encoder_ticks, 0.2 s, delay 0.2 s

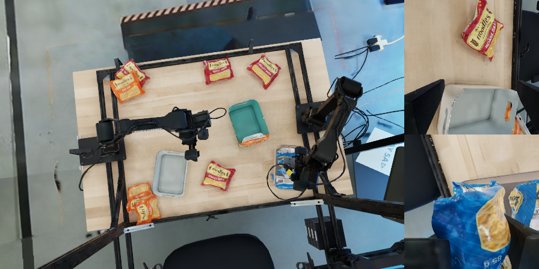R joints 58 76 60 -56 5 77, -234 -296 159, -22 24 -94, 91 -31 -29, 33. L joints 3 103 82 -58 34 -1, -84 85 154, -55 -17 -82, -84 6 55, 79. Camera -209 74 1448, 15 -2 -99, -15 -99 0
2708,2910,2733,1414,2108,2929,33,2081,3221,2986,1385,2433,2039,79

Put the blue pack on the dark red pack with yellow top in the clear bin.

2701,2923,2611,1557,2098,2907,0,2081,3221,2986,1385,2433,2039,80
